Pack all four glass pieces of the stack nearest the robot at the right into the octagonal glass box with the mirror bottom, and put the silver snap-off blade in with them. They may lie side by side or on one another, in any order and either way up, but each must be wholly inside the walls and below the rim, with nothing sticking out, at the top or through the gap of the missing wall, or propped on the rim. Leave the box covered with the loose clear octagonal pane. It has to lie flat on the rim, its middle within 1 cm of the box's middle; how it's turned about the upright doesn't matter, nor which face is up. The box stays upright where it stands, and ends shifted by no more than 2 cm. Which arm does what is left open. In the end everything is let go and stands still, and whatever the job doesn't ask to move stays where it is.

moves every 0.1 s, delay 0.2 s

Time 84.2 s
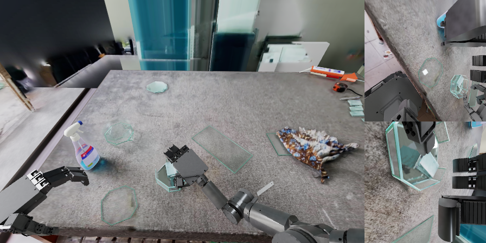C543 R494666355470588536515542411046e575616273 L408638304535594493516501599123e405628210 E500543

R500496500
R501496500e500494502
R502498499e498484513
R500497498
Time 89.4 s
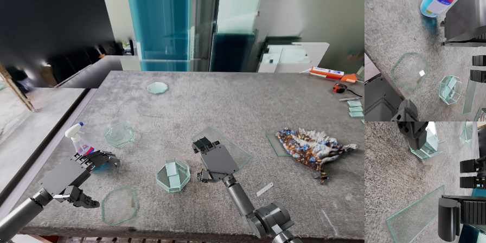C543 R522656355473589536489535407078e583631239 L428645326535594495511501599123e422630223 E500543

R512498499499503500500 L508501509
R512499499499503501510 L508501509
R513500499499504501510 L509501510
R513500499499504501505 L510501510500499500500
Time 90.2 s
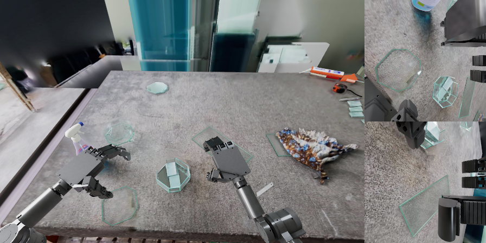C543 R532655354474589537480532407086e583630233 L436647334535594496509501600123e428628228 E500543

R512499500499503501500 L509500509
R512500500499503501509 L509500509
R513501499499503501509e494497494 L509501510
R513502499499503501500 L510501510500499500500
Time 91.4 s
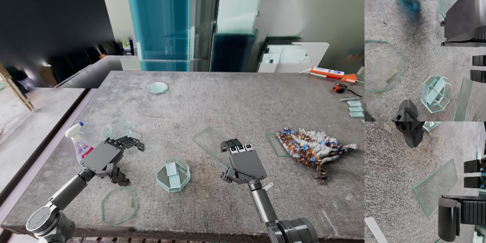C543 R549658353476590536464526410096e580628227 L449649347535594497507501600123e437625236 E500543

R513503499499504501500 L510501510e510494508
R513503499499503501500 L510501510
R514503499499503501500 L510500511
R514503500499504501500 L510500511500499500500
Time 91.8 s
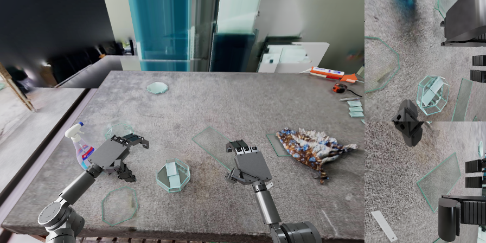C543 R555659353477591535459524412099e579628226 L453650351535594497506501600123e439623239 E500543

R512502500499503501500 L509500509
R511502499499503501507 L509501509
R512502499499504501507e494497498 L509501510
R513502499499504501500 L510501510500499499500
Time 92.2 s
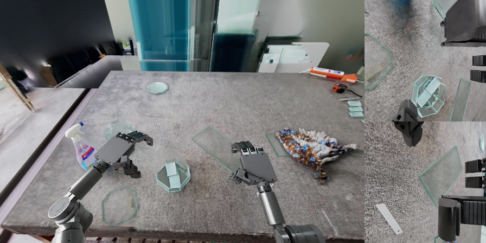C543 R560661353477591535455522414102e578627225 L456651356535594498505501600123e442622242 E500543

R513502500499503501500 L510501510
R513503500499503501500 L510501510
R513503499499504501500 L510500511
R513503499499504501500 L510500510500499500500e498499504
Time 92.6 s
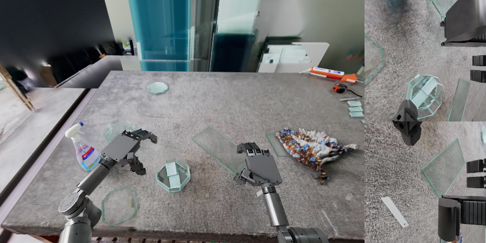C543 R566663352478591534450520416104e577626224 L461652360535594498504501600123e443621245 E500543

R511502500499503501500 L508500509e497500502
R512502500499503501507 L507502508
R513502499499503501508 L508502509
R514503499499503501500 L509502509
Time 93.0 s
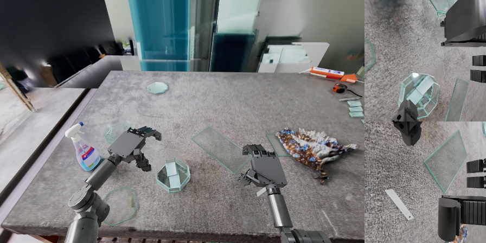C543 R570664352478591534446518418106e576626224 L464652363535594498503501600123e443620248 E500543

R514503499499504501500e493496502 L509501509500499500500
R514503499499504501500e492496502 L509501509
R513503499499504501500 L509502509e498499505
R513502500499504501500 L509502509e496500506
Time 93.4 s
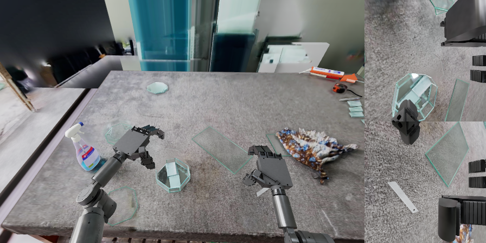C543 R577666352478592534441515421110e575625224 L468654367534594498502501600123e444619251 E500543

R510501500 L506501507
R511502500499502501507 L506501506
R513503499499503501507 L507503506500499500500
R514503499499504501500 L507504507
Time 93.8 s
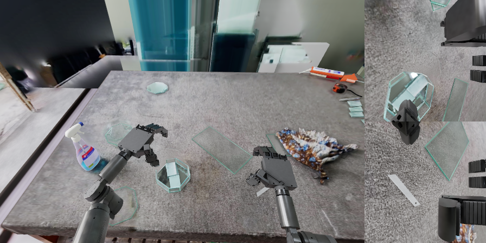C543 R582667351479592533437513423114e574625225 L471655370534594498503501600123e444618254 E500543

R514503500499504501500 L507503507
R513502500499504501500 L507503507e496500506
R513503499499504501500 L507503507e496500506
R513503499499503501500 L506503507
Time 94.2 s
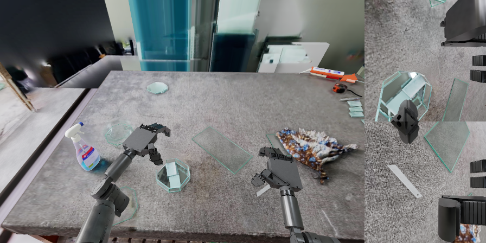C543 R587668351479592533433512426116e573625226 L474657373535594499502501600123e444617256 E500543

R510502500499502501500 L505502506
R511502500499503501507e495497504 L505503505
R513502499499504501507e493497505 L505504505
R513502499499504500500 L506504505
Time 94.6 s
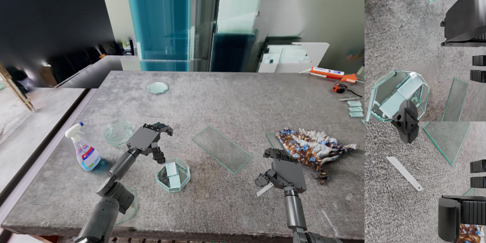C543 R593670351479592533429509430119e573625227 L477659376534594499502501600123e444616260 E500543

R513503500499503501500 L506504505
R512502500499503501500 L505504504
R511502500499503501500 L504503504
R510502500499503501500 L504503504
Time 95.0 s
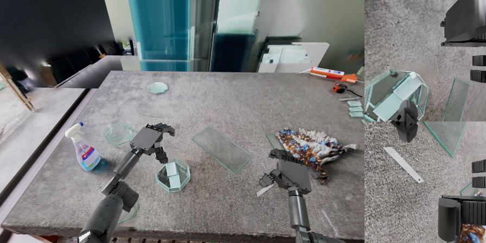C543 R598671351480593532426507434121e571624229 L479661378534594498502501600123e444615263 E500543

R509502500 L504502504
R508501499499502501500 L503502503e496500503
R505500499 L502501502e495502501
R502500500 L502502502
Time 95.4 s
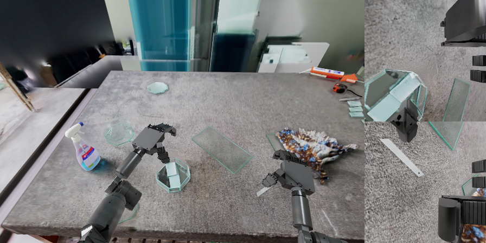C543 R601672350480593532424506436121e571624230 L480663379535594498502501600124e444614265 E500543

L503503503
L503503503
Re496497502 L503502503
Re496497502 L503502503
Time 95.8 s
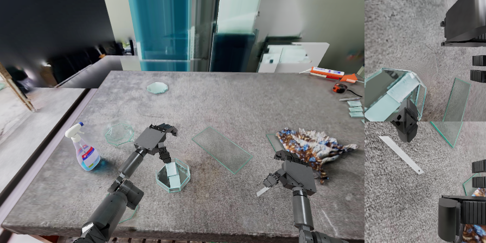C543 R602672350480593531423505436121e571624230 L482664380534594498502501600124e443614267 E500543

L503502502
L502501502
L502501502
L502501502
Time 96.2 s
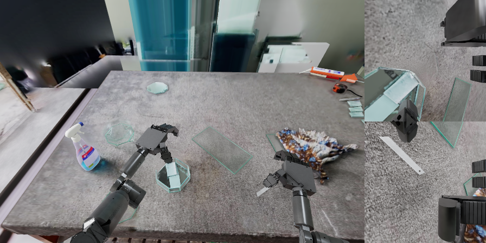C543 R602673350479593531423504436121e571624230 L483665381535594498502501600124e443613269 E500543

L501501502
L501500502
L501501501
L501501501
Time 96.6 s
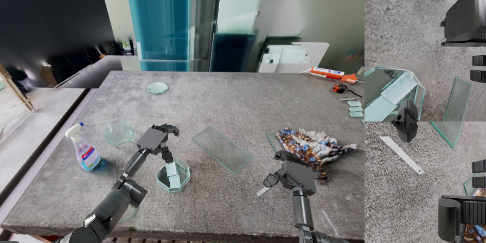C543 R602673350480593531423504436121e571624230 L484666382535594498502501600124e443612271 E500543

L501500501
L501500501
L501501502
L502501502
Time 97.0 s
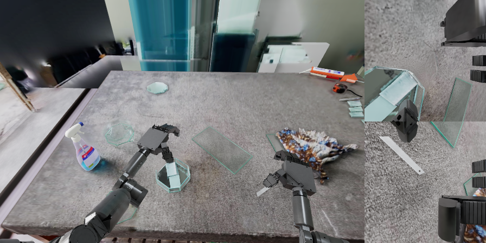C543 R602673350480593531423504436121e571624230 L484667382535594498502501600124e442611272 E500543

L501500501
L501500501
L501501501
hold
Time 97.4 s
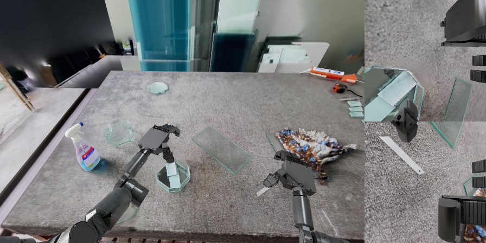C543 R602673350480593531423504436121e571624230 L485668382535594498502501600124e442611273 E500543

hold
hold
hold
hold
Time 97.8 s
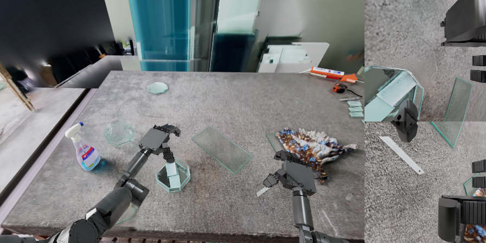C543 R602673350480593531423504436121e571624230 L485668383535594498502501600124e441610275 E500543

L500505501
L500511501
L499512501
L499511502
L499507502
L499505502
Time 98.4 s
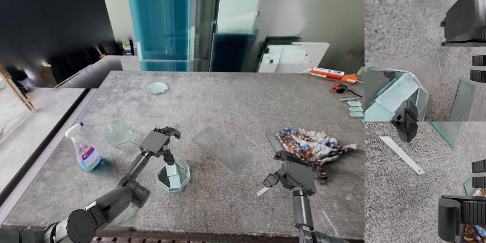C543 R602673350480593531423504436121e570624230 L485674383534594498502501600124e438608281 E500543

L500508501
L500506502
L500510501
R500502499 L500510500
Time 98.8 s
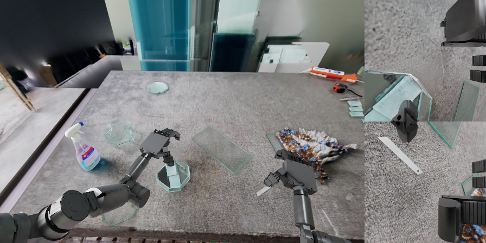C543 R603671351480593532423505437121e570624230 L484676383534594498502501600124e434606287 E500543

L500509500
L501508500
L501508500
L501507500
